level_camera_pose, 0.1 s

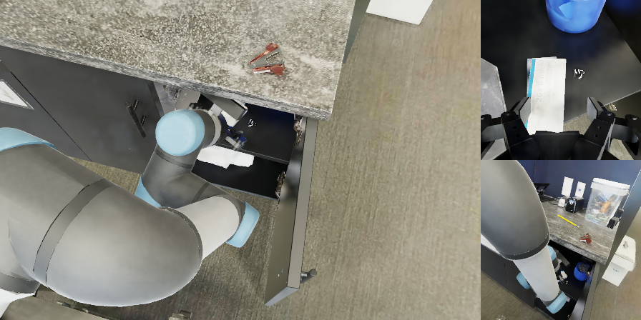R -34 1006 427, 24 87 42, 78 8 -62, 70. Camera 1075, 0 95 32, 100 0 0
R491752357524587542578508438070

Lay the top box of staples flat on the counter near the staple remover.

R491752358525588541578507438080
